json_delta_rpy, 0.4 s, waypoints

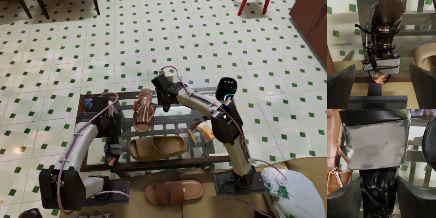R 426 4 80, 59 7 -81, 7 -100 -3, 47. L 239 281 106, 33 -1 -94, -1 -100 1, 82. Camera -134 48 964, 50 -3 -87, -7 -100 -1

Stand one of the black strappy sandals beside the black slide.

{"right": {"position": {"x": -3.4, "y": -3.0, "z": -14.4}, "rotation": {"roll": -1.9, "pitch": 1.2, "yaw": 0.5}, "grip": 0.02}, "left": {"grip": 0.94}}
